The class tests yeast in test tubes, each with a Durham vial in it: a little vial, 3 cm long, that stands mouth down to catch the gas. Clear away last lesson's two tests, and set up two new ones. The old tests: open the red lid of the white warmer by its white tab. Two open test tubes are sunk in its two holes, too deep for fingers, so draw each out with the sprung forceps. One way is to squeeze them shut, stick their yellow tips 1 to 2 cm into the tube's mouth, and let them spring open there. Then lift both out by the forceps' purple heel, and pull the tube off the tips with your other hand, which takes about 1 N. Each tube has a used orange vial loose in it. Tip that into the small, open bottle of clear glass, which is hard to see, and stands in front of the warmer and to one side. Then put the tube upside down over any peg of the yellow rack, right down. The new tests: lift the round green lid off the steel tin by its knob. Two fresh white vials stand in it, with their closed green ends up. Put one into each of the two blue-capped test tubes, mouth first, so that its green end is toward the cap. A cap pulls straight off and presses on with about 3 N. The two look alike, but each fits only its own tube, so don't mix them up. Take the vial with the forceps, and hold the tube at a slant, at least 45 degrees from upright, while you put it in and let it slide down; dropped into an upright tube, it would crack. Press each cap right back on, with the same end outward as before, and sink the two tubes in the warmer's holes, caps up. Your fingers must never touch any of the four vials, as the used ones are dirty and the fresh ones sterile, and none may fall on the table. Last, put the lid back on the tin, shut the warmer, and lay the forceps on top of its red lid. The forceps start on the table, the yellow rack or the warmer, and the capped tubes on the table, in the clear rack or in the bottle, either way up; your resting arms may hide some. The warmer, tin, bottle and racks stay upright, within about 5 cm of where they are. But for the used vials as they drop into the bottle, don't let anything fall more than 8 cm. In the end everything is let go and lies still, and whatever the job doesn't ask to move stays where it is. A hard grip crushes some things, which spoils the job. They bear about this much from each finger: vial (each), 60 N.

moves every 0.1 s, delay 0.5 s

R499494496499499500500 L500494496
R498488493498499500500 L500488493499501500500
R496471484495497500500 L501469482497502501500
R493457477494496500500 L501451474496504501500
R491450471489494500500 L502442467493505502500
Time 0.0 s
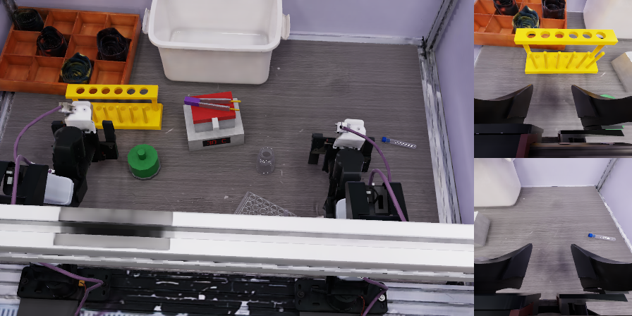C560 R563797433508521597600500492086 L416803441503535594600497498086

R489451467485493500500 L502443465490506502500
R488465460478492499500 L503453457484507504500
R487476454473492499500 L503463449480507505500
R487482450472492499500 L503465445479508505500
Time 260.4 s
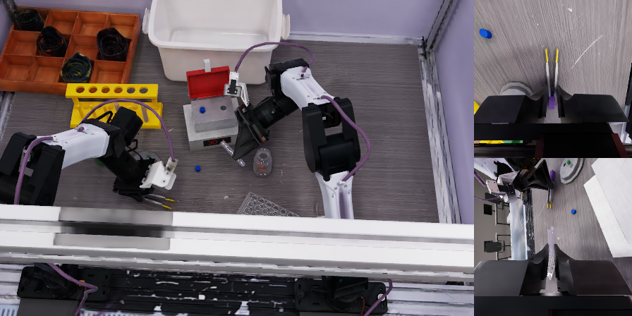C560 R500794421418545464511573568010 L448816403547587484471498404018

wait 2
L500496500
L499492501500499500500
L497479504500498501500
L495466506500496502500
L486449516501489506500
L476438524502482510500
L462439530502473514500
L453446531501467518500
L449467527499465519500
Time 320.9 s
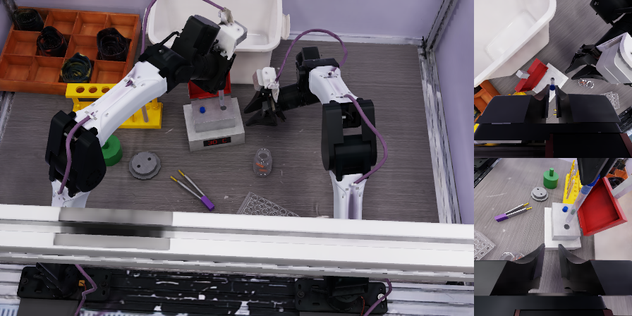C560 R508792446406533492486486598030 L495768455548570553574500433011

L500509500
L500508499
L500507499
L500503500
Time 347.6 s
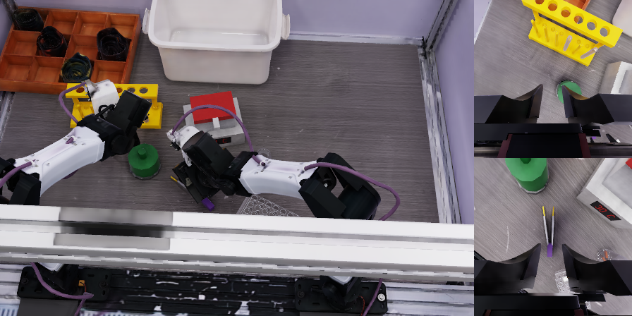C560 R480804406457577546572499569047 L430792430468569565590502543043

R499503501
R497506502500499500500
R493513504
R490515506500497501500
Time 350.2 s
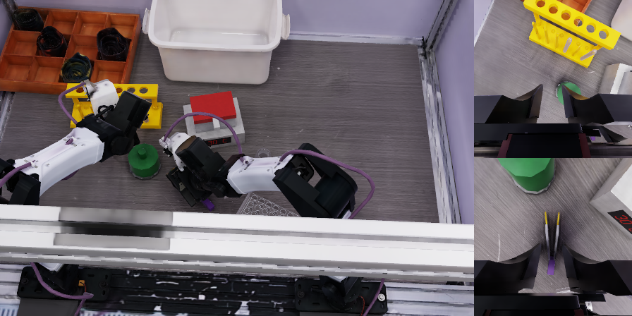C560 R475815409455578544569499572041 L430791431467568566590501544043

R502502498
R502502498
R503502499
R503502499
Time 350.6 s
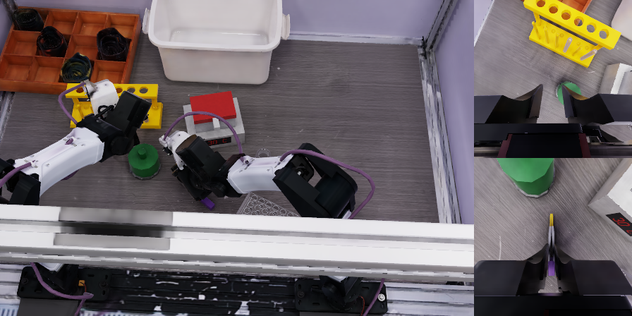C560 R475814410454577544569499572012 L430792431467568566590501544043

R503502499
R502502498
R502502499
R502502499
R502502499
R501501498
R501501498
R502501499
R502501499
R502502499
R501501499
R502501499
R502497499
R502493499
R505478499
R509463499
R519442500
R523423505501500502490
R528408513503501504490
R530404516503500504490
R530413527
R529424536499498500490
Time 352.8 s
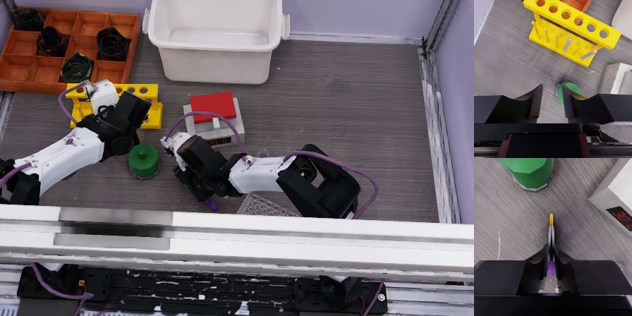C560 R478813408457580542569499572012 L430792430467568566590501543043

R517449552
R505471561498497499490
R489501569497495499490
R480517573497495499490
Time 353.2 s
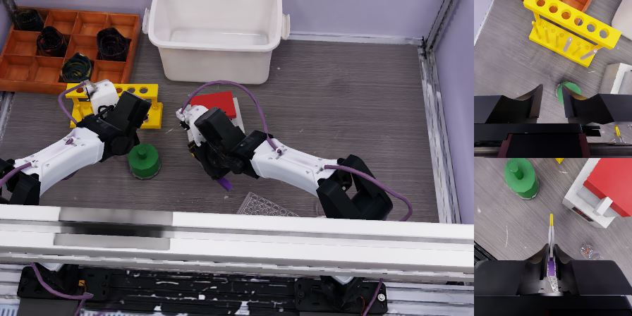C560 R487790413457577547572499569012 L430792430467568566590501543043

R475517567499495501490
R475511560501496503490
R481503539503496503490
R486499524504496504490
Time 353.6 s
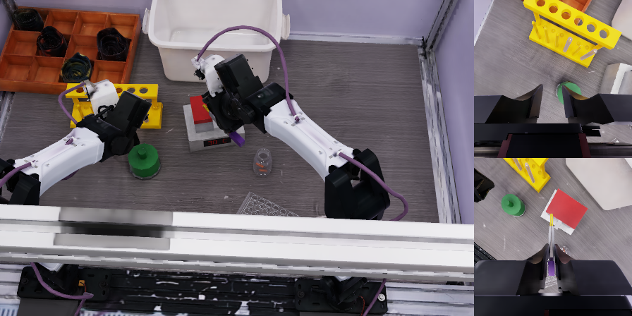C560 R493773433458576550575498566012 L430792430467568566590501543043

R491498511503497504490
R491499509504497504490
R492501508504498504490
R492503507503498504490
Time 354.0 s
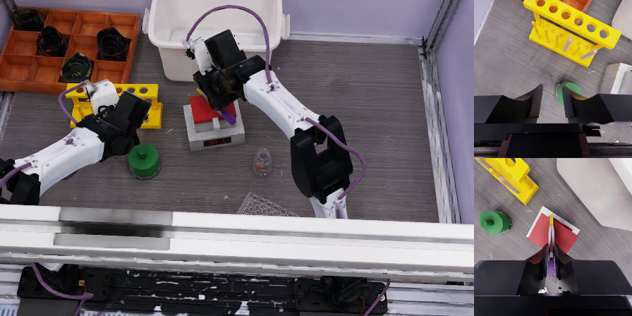C560 R488785453460580545574499567012 L430792430467568566590501543043

R494502505502498503490
R496501503
R496501502
R496501502
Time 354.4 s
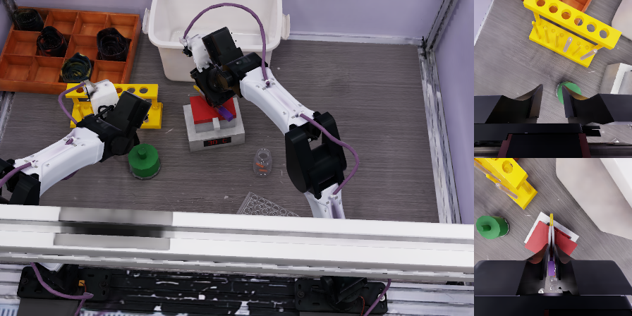C560 R486787456459579545574499568012 L430792430467568566590501543043

R497501502
R496501502
R496501502
R497501502
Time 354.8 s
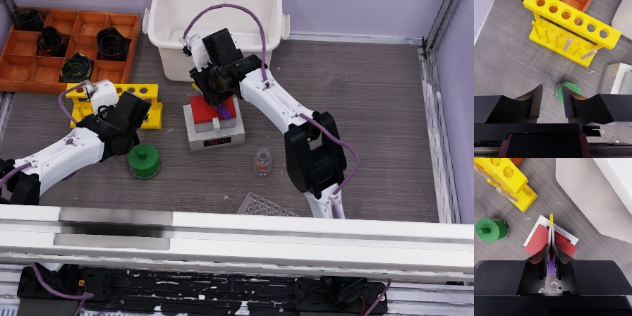C560 R485787457458578547573499568012 L430792430467568566590501543043

R497501502
R497501502
R498501502
R499501501
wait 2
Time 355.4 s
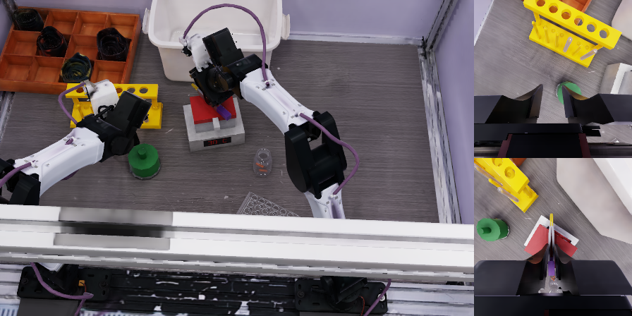C560 R485787457457578546573499569012 L430792430467568566590501543043

hold
hold
hold
R500501501500500500529
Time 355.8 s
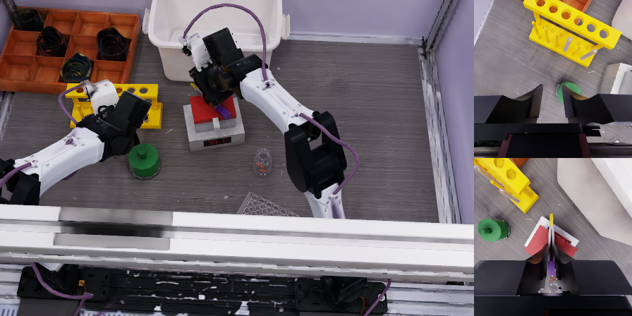C560 R485787457456577546572500569012 L430792430467568566590501543043

R500501500500500500529
R500501500500500500525
R501497499
R502497498
R502497498
R502497498
R504493496
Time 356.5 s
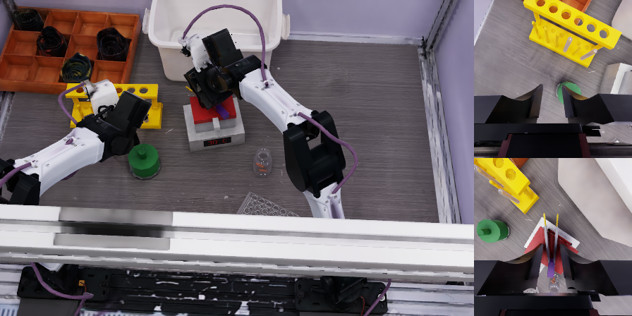C560 R484788458456577546572500569039 L430792430467568566590501543043

R505487495
R510477488
R515465481
R523453467
R527442458
R525442460
R521448465503500501500
R514467478
R509485485
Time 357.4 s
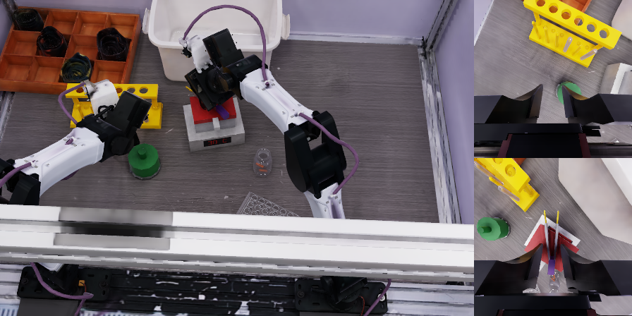C560 R486787455457578545572501569040 L430792430467568566590501543043

R506495491
R505495493
R504493494
R504493495
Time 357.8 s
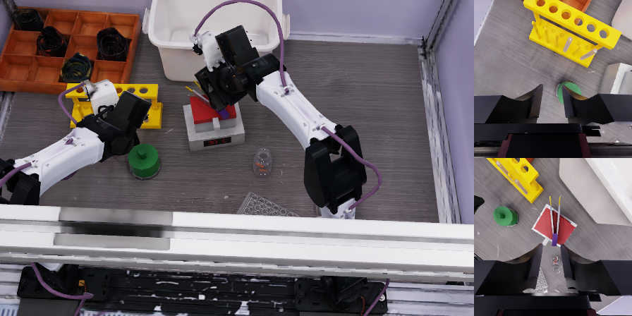C560 R492772446456576547572500569040 L430792430467568566590501543043

R503492496
R502491497
R502490499
R501492500
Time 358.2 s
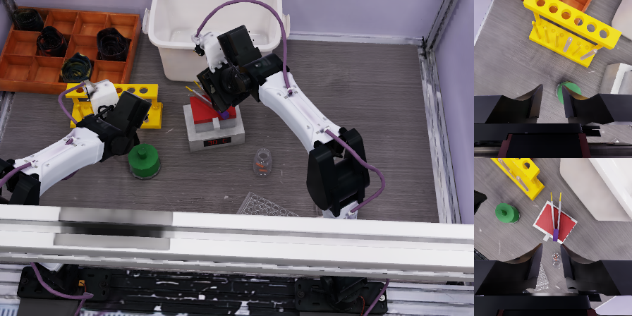C560 R493771444456578545572500569040 L430792430467568566590501543043

R500495501
hold
R500501502
R500501502
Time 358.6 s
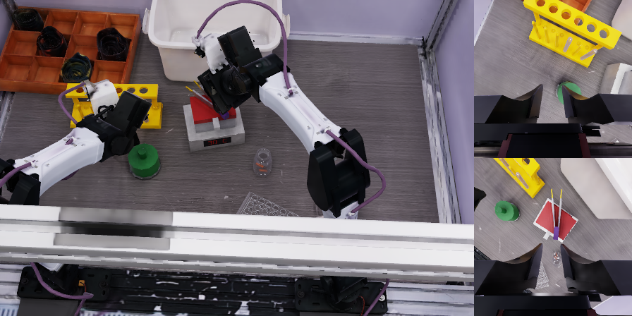C560 R494771443457578545572500569040 L430792430467568566590501543043

R500501502
R500501502
R500501501
hold
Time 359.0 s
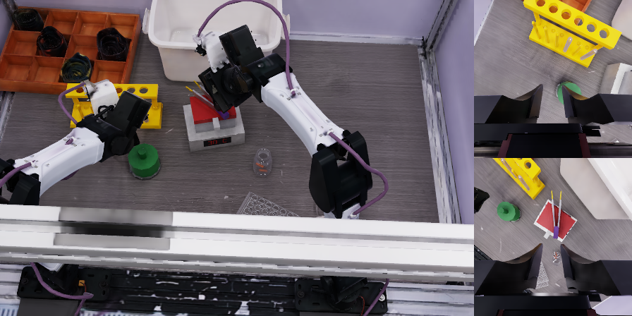C560 R494769442456577546572500569040 L430792430467568566590501543043

hold
hold
hold
hold
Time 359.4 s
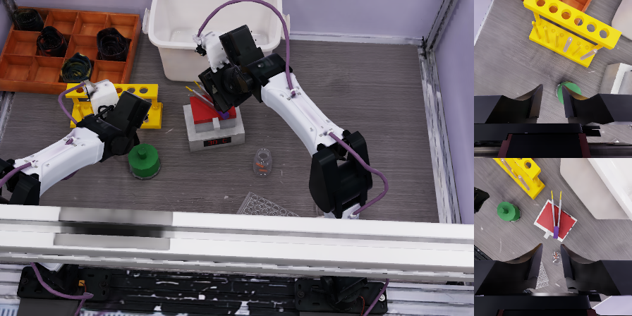C560 R494769442456577546572500569040 L430792430467568566590501543043

hold
hold
hold
hold
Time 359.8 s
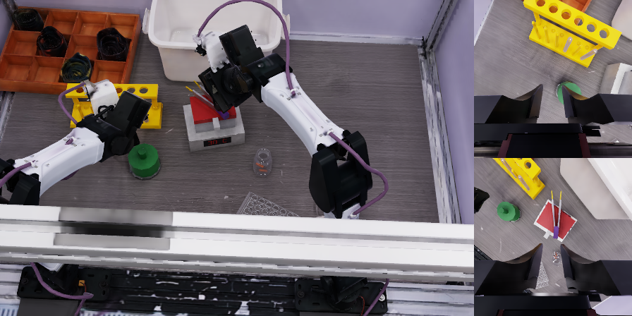C560 R494769442456577546572500569040 L430792430467568566590501543043

hold
hold
hold
hold
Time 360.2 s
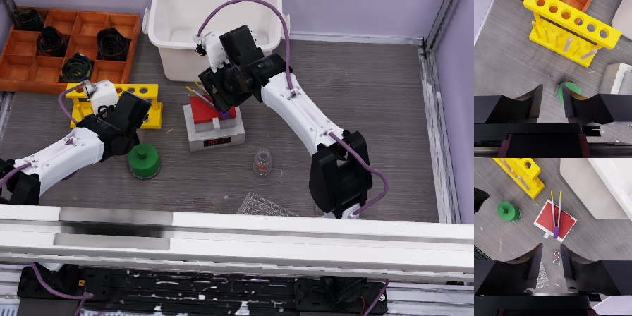C560 R494769443456577546572500569040 L430792430467568566590501543043

done
